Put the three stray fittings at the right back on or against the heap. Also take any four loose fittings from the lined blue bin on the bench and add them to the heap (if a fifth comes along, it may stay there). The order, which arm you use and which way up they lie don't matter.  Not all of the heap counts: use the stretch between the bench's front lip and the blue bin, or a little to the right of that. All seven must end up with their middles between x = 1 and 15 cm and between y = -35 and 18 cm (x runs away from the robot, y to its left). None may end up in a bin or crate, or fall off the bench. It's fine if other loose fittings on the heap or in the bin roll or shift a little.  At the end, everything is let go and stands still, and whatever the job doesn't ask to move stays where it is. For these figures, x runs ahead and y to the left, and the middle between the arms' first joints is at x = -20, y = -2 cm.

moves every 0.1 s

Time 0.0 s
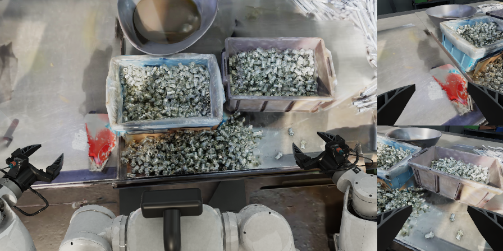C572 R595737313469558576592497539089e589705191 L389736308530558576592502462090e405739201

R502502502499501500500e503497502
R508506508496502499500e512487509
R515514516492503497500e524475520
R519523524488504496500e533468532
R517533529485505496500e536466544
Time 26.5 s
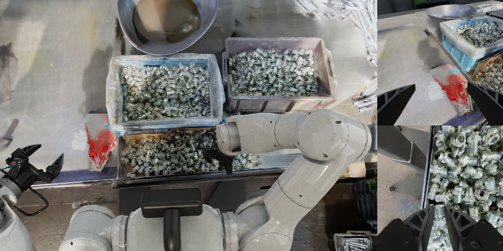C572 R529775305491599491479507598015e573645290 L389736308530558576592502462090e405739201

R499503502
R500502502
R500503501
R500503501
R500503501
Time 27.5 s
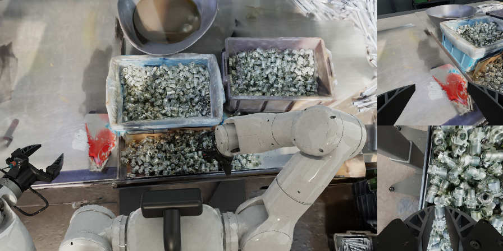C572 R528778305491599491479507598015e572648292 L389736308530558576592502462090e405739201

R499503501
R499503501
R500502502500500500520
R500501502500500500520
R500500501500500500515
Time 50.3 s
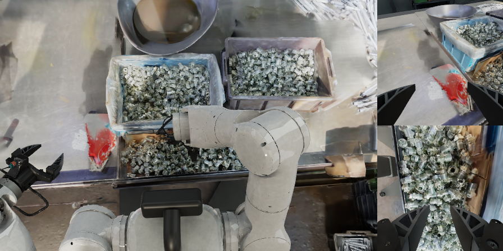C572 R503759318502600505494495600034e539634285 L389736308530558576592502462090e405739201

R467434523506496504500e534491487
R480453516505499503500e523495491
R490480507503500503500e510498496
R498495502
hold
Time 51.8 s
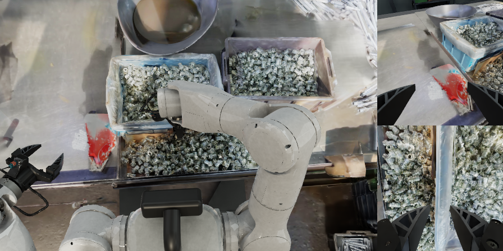C572 R492746337497599514492486599034e543636288 L389736308530558576592502462090e405739201

R480515556504501501500e478526530
R479518559505500501500e476530530
R479521559505499501500e475534529
R481522557506499500500e475537527
R482523551506499500500e476538523
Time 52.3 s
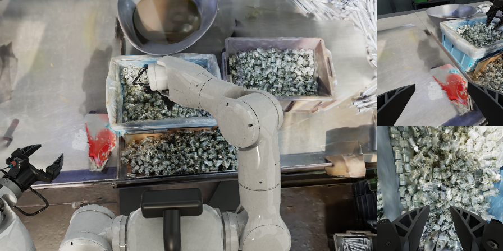C572 R482755366495597523491476597034e532652302 L389736308530558576592502462090e405739201

R482523544505498500500e478537519
R485521538505498499500e480535515
R487517530505499499500e483530510
R489512521503499500500e487522506
R493508511e492514503
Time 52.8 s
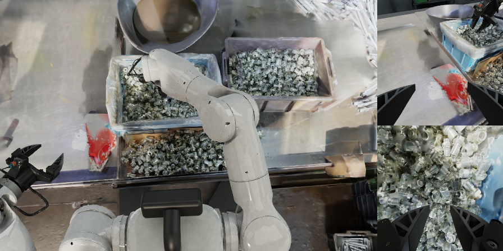C572 R477763382496595530488470595034e524666309 L389736308530558576592502462090e405739201

R497503505e497506501
R499501501
hold
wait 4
R494502500501493499491
R489503501501486498491
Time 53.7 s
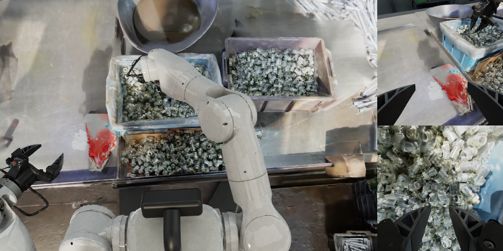C572 R475764383494595530481469593028e523668309 L389736308530558576592502462090e405739201

R488504500501483497495
R489504502501484497500
R491504501501486497500
R493504501501489498500
R496504501500494499500e502507503
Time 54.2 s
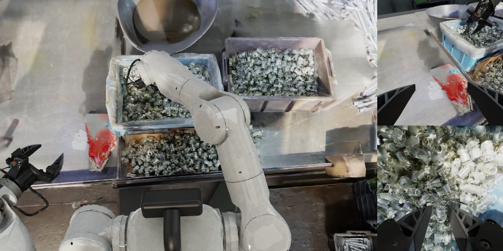C572 R470766383490595530457469585026e520670309 L389736308530558576592502462090e405739201

R499504502e504508504
R499504502
R500504502
R500504502
R500504502
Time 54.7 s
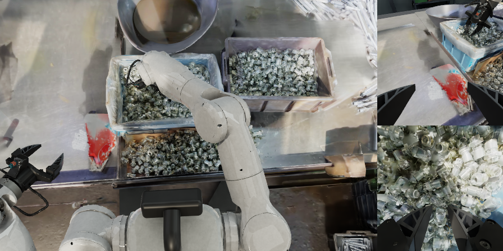C572 R469768384490595530456469584026e520673310 L389736308530558576592502462090e405739201

R500502501500500500475
R501501500500500500475
R501500500500500500486
R501500500500500500486
R501499501500500500486
R501496500
R501493500
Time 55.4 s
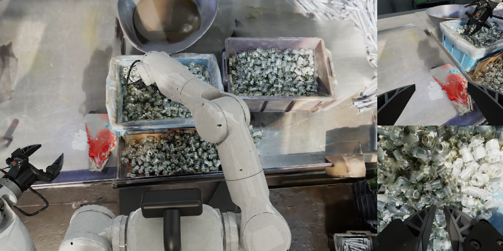C572 R469768384490595530456469584015e520673310 L389736308530558576592502462090e405739201

R501488499
R501485498
R501484499
R501484499
R501484498
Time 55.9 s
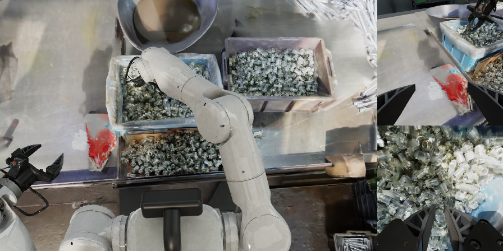C572 R469761383490595529456469584015e522668309 L389736308530558576592502462090e405739201

R501484498e508493500
R502485499e509494501
R500485498
R501490499
R500496500
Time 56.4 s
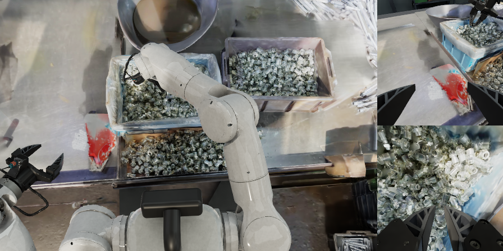C572 R470755383490595530456469584015e524665308 L389736308530558576592502462090e405739201

hold
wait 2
R501499497e501498500
R504500488497501500490e506495499
R507500475494501500490e513491499
R509498464492501500490e519487499
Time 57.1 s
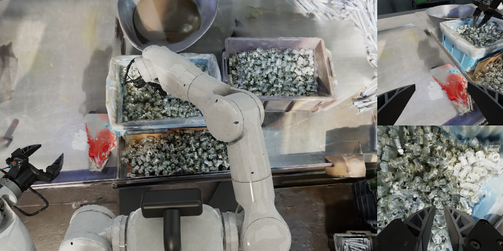C572 R472756375490597524457474587015e528662308 L389736308530558576592502462090e405739201

R508494453490500500490e524484497
R508489444489499500490e528482496
R507484437489498500490e532481493
R508479433491496500490e534480491
R509475432493494500490e535481489
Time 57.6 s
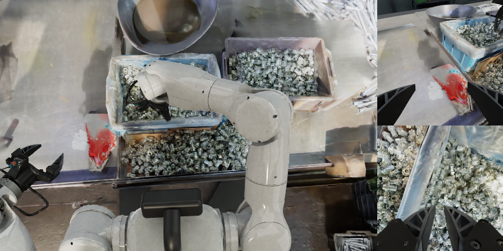C572 R475749345491599506455490589015e542653304 L389736308530558576592502462090e405739201

R511474434494493500490e534483487
R512475439496492499490e532486487
R514478446498493499490e528489487
R514482456499494499490e524491488
R512487468500495499490e518493490
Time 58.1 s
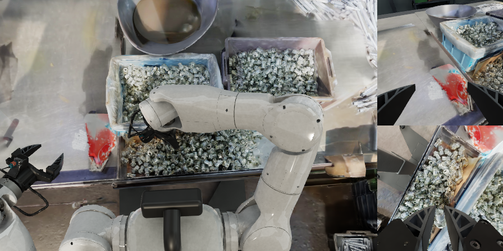C572 R481738317493600500445496583015e556647298 L389736308530558576592502462090e405739201

R507492482501496500490e511496494
R503497493e506499497
R501499498
hold
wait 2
R500506498e496499500
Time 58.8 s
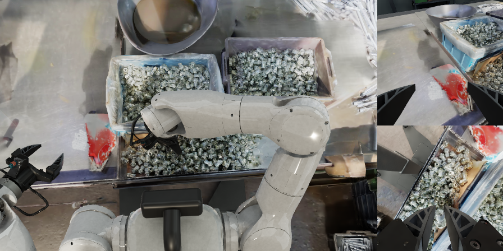C572 R482737314492600500443495582015e557646297 L389736308530558576592502462090e405739201

R498522495498499498490e485498502
R499544490496497496490e470498504
R502559488496497495490e459498504
R509566487497500494490e453499502
R515565490499502494490e451502500
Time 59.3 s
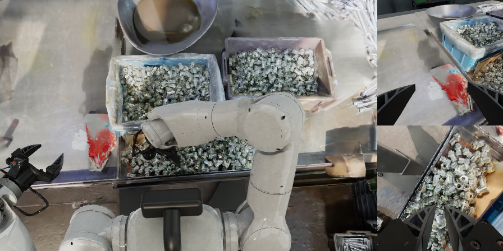C572 R482761309496600495442501581015e542645298 L389736308530558576592502462090e405739201

R519557496500504495490e456503498
R519543500501504496490e464504497
R515526503502503497490e478503497
R508511501e490501499
R503503500
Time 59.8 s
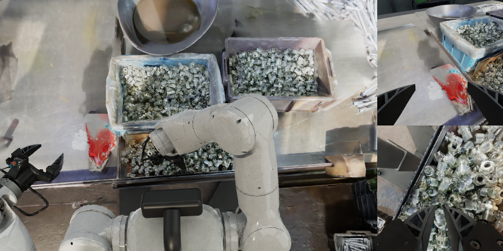C572 R487776309500600497446503584015e529646298 L389736308530558576592502462090e405739201

hold
hold
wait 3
R500500500500500500520
R500500500500500500521
R500500500500500500516
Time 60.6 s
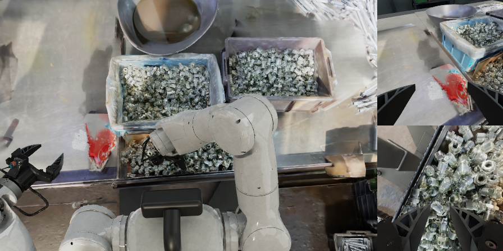C572 R487777309500600497446503584033e529646297 L389736308530558576592502462090e405739201

hold
hold
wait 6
R499495503e502498499
R496481512502499499500e509493497
R492461525505499499500e519488493
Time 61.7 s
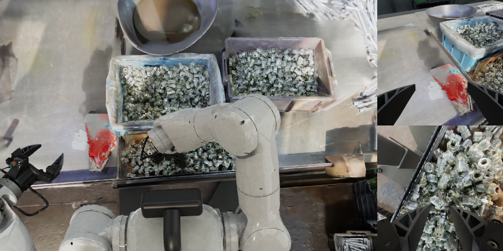C572 R488772312503600498445503583034e531645296 L389736308530558576592502462090e405739201

R489443533507500500500e527483489
R491431536509501501500e532482486
R493425534510503501500e533483484
R497428528509505502500e530486485
R498440521507505503500e524489487
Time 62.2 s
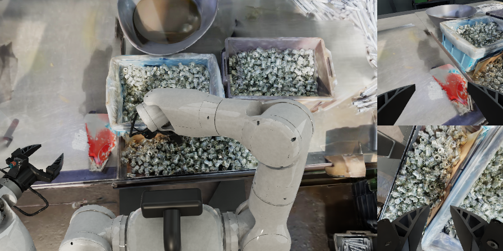C572 R487738327505599512449492585034e544637290 L389736308530558576592502462090e405739201

R499461512504503502500e515494491
R499483505e507498497
R499496502
R499498501
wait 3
R498500504e500501502
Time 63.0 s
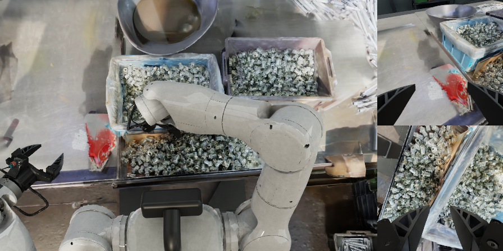C572 R486731329504599515450489586034e547636288 L389736308530558576592502462090e405739201

R493502514501499502500e496505507
R486506527502497502500e490510513
R482509540503497502500e483515519
R480513548503496502500e479520522
R480517555504495502500e476525524
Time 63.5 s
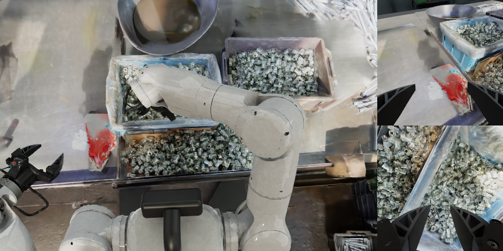C572 R479735348499598520445482581034e541643296 L389736308530558576592502462090e405739201

R480521559505494501500e473530525
R481524560506493499500e471535524
R484526557506493498500e471538521
R486526552506492497500e472539518
R488525546506492496500e473538514
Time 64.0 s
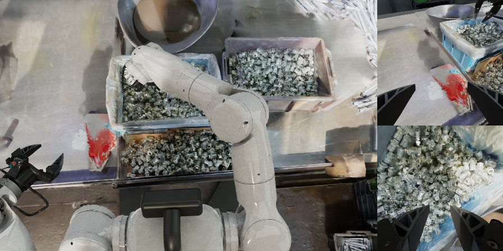C572 R471746378498595531433476570034e528660307 L389736308530558576592502462090e405739201

R490524539505493496500e475536510
R492521532505494496500e479533506
R494516524504495497500e483527504
R495512516502496498500e487520502
R498507510502498498500e492512501
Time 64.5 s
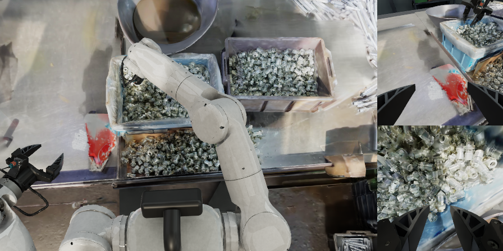C572 R468755391500593537425475561034e519674310 L389736308530558576592502462090e405739201

R499503503e497505500
hold
hold
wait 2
R500506502
R500511504
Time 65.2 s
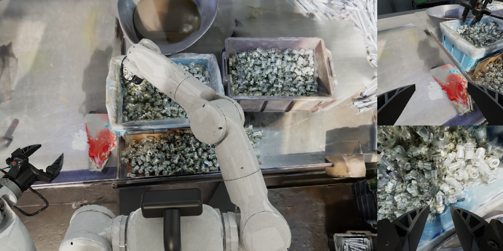C572 R468756392500593537425476561034e518676310 L389736308530558576592502462090e405739201

R500512505
R499511505
R499509505
R500506504
R500503503
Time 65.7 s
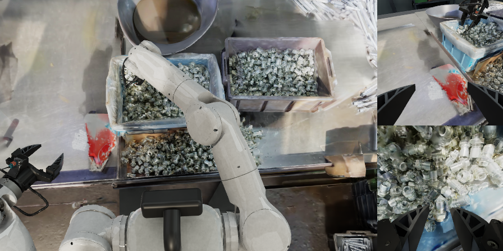C572 R467761394500593537425476561034e516681310 L389736308530558576592502462090e405739201

R500503502
R500502501500499500466
R500500501500499500466
R501500502500500500480
R501500502500500500480
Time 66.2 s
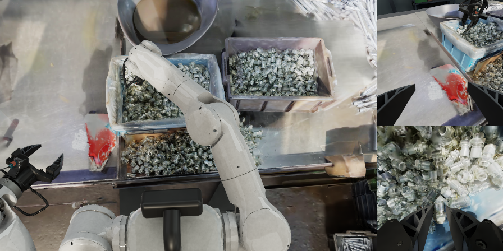C572 R467762394500593537424476561021e516682310 L389736308530558576592502462090e405739201

R500500501500500500480
R500497500
R500493499
R500488499
R501485499
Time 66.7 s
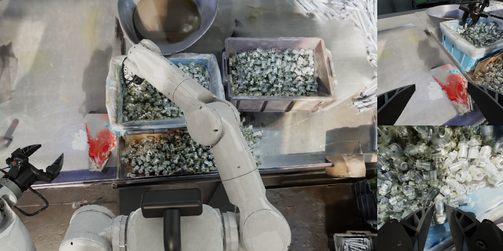C572 R467759393500593537424476560021e516680310 L389736308530558576592502462090e405739201

R501484499
R501484499
R501484499
R500484499
R500484499
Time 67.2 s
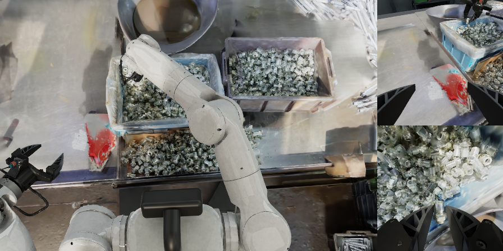C572 R467751392500593537424476560021e517675310 L389736308530558576592502462090e405739201

R500484498
R501490499
R501496501
hold
hold
R500500497e502497500
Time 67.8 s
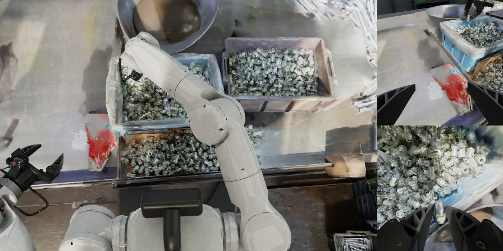C572 R467748392500593537424476561021e518672309 L389736308530558576592502462090e405739201

R498501487497501501490e505493500
R495502473494501501490e508488499
R494501460492500501490e512482498
R493500447490499501490e516478497
R494497438489498501490e519475496
